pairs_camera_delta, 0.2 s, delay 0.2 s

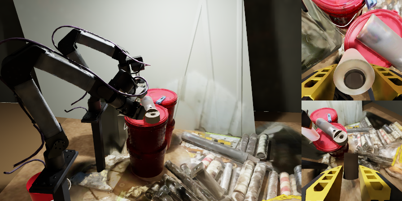R -50 55 973, 48 38 79, 77 26 -59, 30. L -106 -24 1267, 16 82 55, 71 29 -64, 61. Camera 562, 0 -92 -39

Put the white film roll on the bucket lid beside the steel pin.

R: position x=+0 y=+0 z=+0 rotation rx=-0.1 ry=+0.1 rz=+0.0 grip=-3 | L: position x=+5 y=-5 z=-2 rotation rx=+0.3 ry=+0.7 rz=-1.4 grip=-7
